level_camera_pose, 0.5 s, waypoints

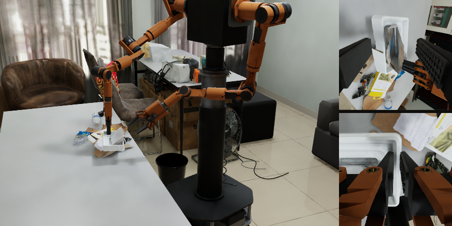R -330 774 1830, -5 99 10, -16 -10 98, 8. L -183 718 1740, -79 61 -5, -59 -79 -19, 57. Base. Camera 910, 0 34 94, 100 0 0
R417693708495599510484490598008 L454680685421561495441421481057 B500500500

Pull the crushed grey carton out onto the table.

R418693708495599510484490598000 L454681685421561495441422481057
